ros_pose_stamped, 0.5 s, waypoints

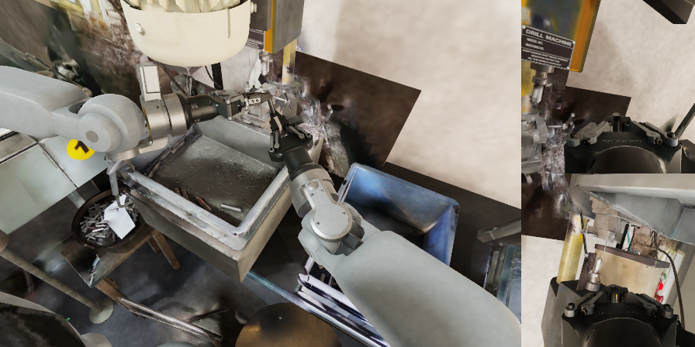R 583 70 417, 58 81 7, -78 58 -26, 10. L 578 88 463, 91 -41 -11, -37 -89 28, 10. Camera 179 -199 774, 52 40 -75, 61 -80 0
right_pose: {position: {x: 0.5834, y: 0.0699, z: 0.4175}, orientation: {x: -0.389, y: 0.561, z: 0.247, w: 0.687}}
right_gripper: {position: 0.0103}
left_pose: {position: {x: 0.5781, y: 0.0876, z: 0.4627}, orientation: {x: 0.742, y: -0.052, z: 0.627, w: 0.234}}
left_gripper: {position: 0.0103}

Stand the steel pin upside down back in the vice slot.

right_pose: {position: {x: 0.5834, y: 0.0698, z: 0.4171}, orientation: {x: -0.389, y: 0.561, z: 0.248, w: 0.687}}
right_gripper: {position: 0.0000}
left_pose: {position: {x: 0.5785, y: 0.0876, z: 0.4628}, orientation: {x: 0.741, y: -0.052, z: 0.627, w: 0.234}}
left_gripper: {position: 0.0302}
